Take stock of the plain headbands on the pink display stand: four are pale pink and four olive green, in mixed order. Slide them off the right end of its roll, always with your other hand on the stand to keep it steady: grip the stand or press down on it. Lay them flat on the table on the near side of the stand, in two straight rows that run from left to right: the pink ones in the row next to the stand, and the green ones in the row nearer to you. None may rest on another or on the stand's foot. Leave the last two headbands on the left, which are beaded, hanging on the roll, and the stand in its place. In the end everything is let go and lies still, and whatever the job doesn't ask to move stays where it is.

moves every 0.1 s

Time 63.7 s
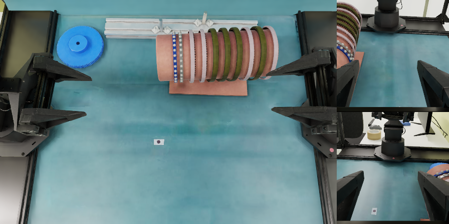C574 R543598288400495499499496600061 L458602288600502498498494400062

R495499503507501496500 L507493501501500499495
R489500505513503491500 L514487502502501499495
R485496508517503488500 L521481504502502498491
R485494509516503488500 L523478504504502498494
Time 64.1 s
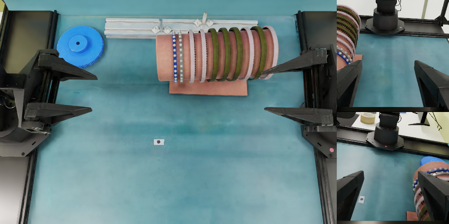C574 R540600289400506500499480598061 L462599289600502497497493400054

R486494510516502488495 L523480504505502499491
R487493511517502488495 L523482503504503500494
R488494511518501487495 L523485505504503501491
R489496511517501487500 L523487506504503501494
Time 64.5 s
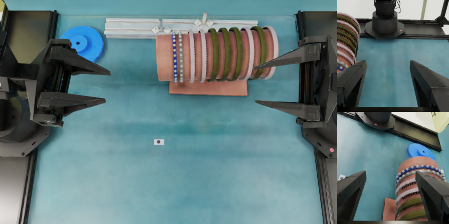C574 R536600292403522505495459591056 L469596290600505494494495400044

R490496511516500487500 L523490507504503502491
R491496511516499487500 L522492508504503503494
R493497510515498486495 L522495511504503505491
R495498510513498486500 L521497513504502506494
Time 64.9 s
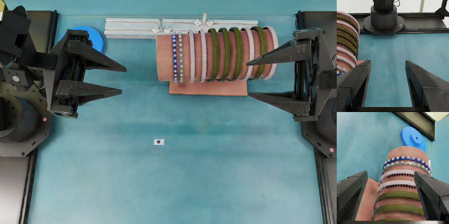C574 R535601295407536508485443581053 L475596293599511491491497400034

R496499510513498486500 L520500515504502507491
R497500511513497487500 L519501517503501507494
R499499512514496487500 L518503520503500508491
R500499513514497487500 L516505522503499509494
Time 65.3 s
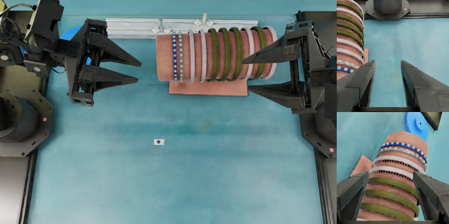C574 R535604299416552512468432566050 L482600300596524490490496401023

R502501513514496486494 L515507526503498509491
R503501512514495486494 L514509529503498510494
R504500514513496486495 L512510531503497511492
R505501514513496485500 L510510534503496511494
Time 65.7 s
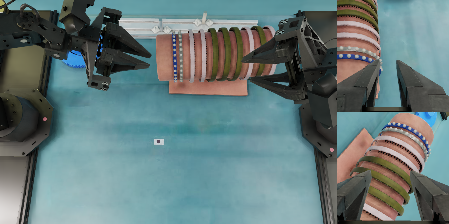C574 R536606303426565518450429550044 L486607309591540493494495400013

R506501514513495485500 L508510535504495511493
R507502514512495485500 L506509536504494510500
R509502515511495485495 L504508537504493509492
R510502515511495484495 L503508537504492509495
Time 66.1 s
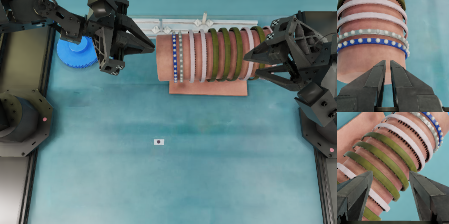C574 R539609307437574523434434536041 L487613319585553498501495400000

R511502515510494483500 L503501525503495505500
R512501514509494483500 L504493513503498500500
R513501514509494483500 L504489506503499498500
R514501514508494483500 L504488504502499497500
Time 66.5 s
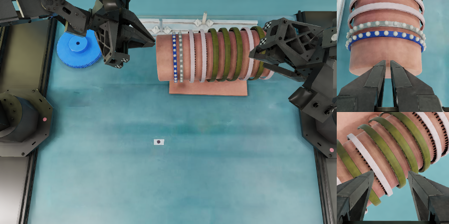C574 R544611312455585528416449519039 L486617325581559502505497400000

R515500513507494483494 L504487503502499497500
R517500514507494482494 L504488503502499497500
R517499513506493482495 L503490502502499497500
R518499513506493481500 L501492501
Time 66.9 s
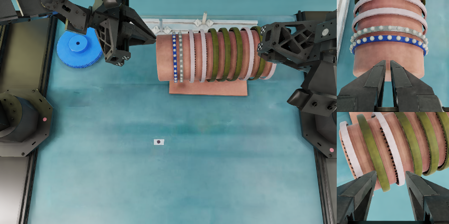C574 R550613315471590532406467508033 L487615326582558503506498400000

R518498512505494482500 L501494499
R516496510503496485500 L501496499
R513495508502497488500 L500498499
R508495506502498494500
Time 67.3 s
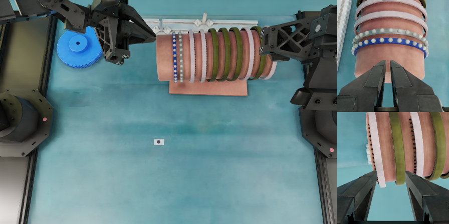C574 R556614318488593534401488499032 L487614326582556504506498400000

R506495505501498495495
R507495505501498494495
R509495506501498493500
R508495506501498493500
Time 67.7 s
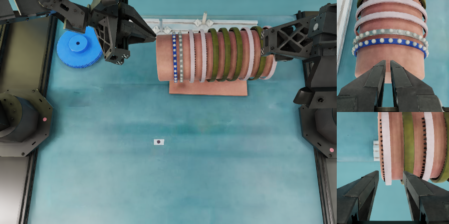C574 R558613319495594535400496496027 L487613326583556504506498400000

R509494506501498493500
R505495504501499495500
R503494503
R501495502
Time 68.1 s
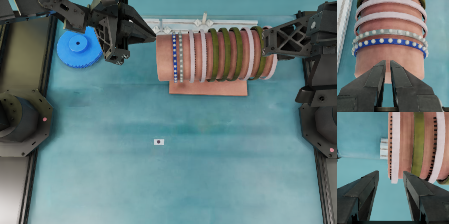C574 R560613320500594535400502494027 L487613326583556504506498400000

R500495502
R500495502
R500494502
R500496501
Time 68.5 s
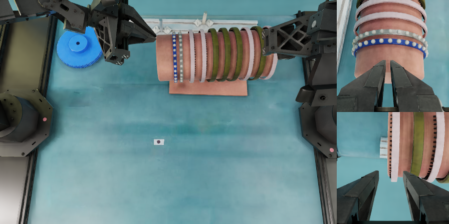C574 R559613320500593536400502494027 L487613326583556504506499400000

R500497501
hold
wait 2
R500506502 L506506501
R499511504 L512512503
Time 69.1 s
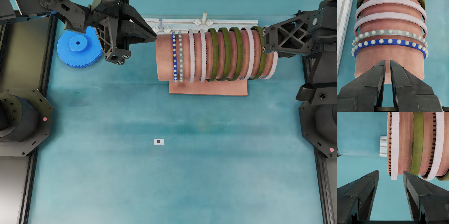C574 R559612321500593536400502494027 L487613326583556504506499400000

R500517505 L516516503
R502520506 L517515504
R502522505 L513512503
R503520505 L508508502
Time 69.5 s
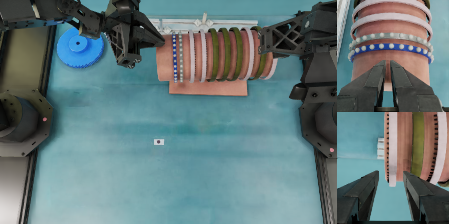C574 R559617323498593536400501494027 L492620327582556504506499400000

R503518504 L505506501
R503516503 L504505501
R503514502 L503506501
R502511501 L502508500
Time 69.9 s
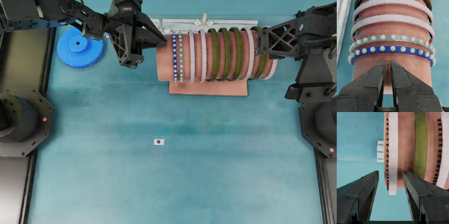C574 R559620324498593536400501494027 L493620327583556504506499400000

R503507500 L501510500
R503506499 L501512500
R503506499 L500513499
R503505499 L499510499
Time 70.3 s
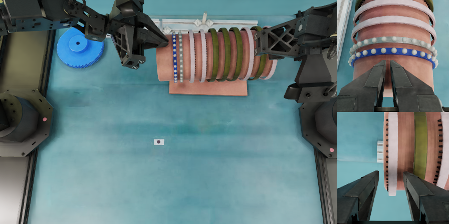C574 R559621325499593536400501494027 L494621328584554505506499400000

R503505499 L498510498
R502504499 L498510499
R502504499 L498510499
R502504499 L498510499
R501503499 L498509499
R502503499 L498508498
R502503499 L499507498
R502503499500500499474 L498507499
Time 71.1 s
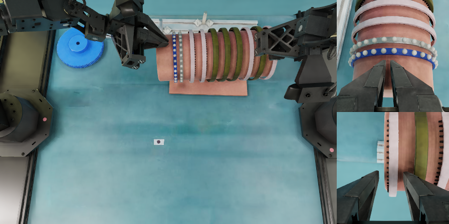C574 R559621325498593536400500494020 L494621328584554505506499400000

R502503499500500499474 L498507499
R503503500500501499487 L499507498
R503503500499501499493 L498507499
R502503500499501499493 L498507499
R502503500500501499493 L498507499
R503503501 L499507498
R503503500 L498507499
R502503500 L498508499
R502503500 L499508498
